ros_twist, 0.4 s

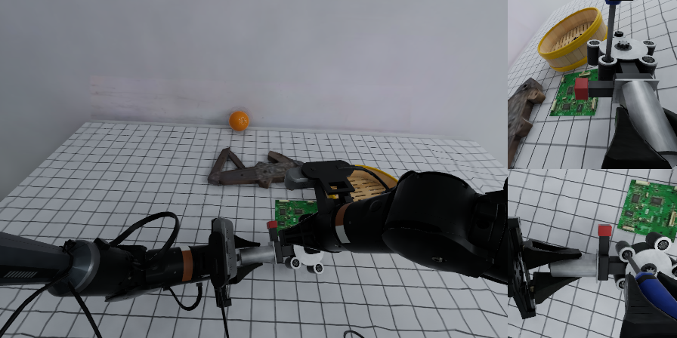R 238 -73 168, 44 19 -88, 24 -97 -9, 20. L 238 14 87, 35 -85 -40, -88 -15 -46, 29. Camera 23 30 512, 74 -2 -68, 1 -100 4

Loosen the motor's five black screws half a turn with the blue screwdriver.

right_twist: {linear: {x: -0.002, y: 0.002, z: 0.000}, angular: {x: -0.60, y: -0.25, z: 1.22}}
right_gripper: {position: 0.000}
left_twist: {linear: {x: 0.001, y: 0.000, z: 0.000}, angular: {x: 0.00, y: 0.00, z: 0.00}}
left_gripper: {position: 0.000}
